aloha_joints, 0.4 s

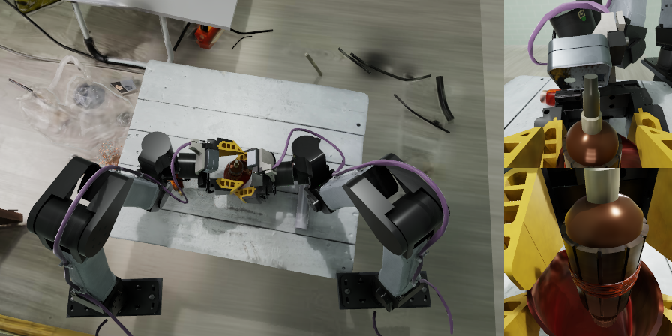R joints 33 118 38 57 -54 -14, 264 23 60, 1 97 -22, 100 -2 -8, 65. L joints -24 116 35 72 68 9, 275 21 108, -4 -100 -6, -100 4 -1, 63. Camera 60 6 874, 27 -2 -96, -3 -100 1
[-0.416, 2.026, 0.617, 1.250, 1.195, 0.160, 0.68, 0.580, 2.064, 0.663, 1.003, -0.950, -0.245, 0.70]

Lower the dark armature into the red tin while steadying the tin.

[-0.371, 2.022, 0.576, 1.144, 1.228, 0.227, 0.69, 0.579, 2.063, 0.666, 1.027, -0.932, -0.251, 0.34]
